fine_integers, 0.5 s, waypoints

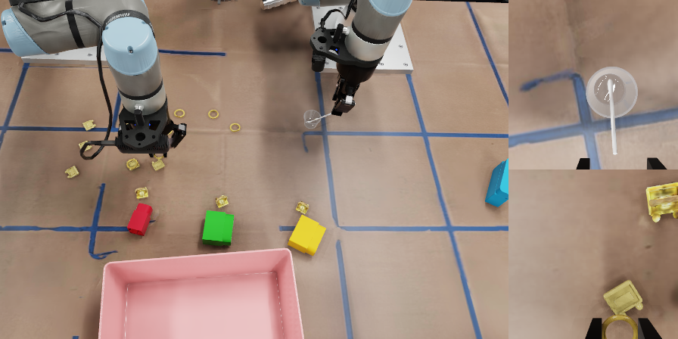R 391 -134 37, 0 0 -100, 1 -100 0, 24. L 295 256 85, -1 -5 -100, -98 18 0, 36. Camera 866 16 804, -49 6 -87, 2 100 6
39068,-13357,3734,-31409,-140,-29,2371,29475,25607,8462,19887,-23809,523,3568

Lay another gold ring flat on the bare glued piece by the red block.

39159,-13860,3524,-31421,-136,-10,1472,29486,25609,8471,19890,-23815,531,3554
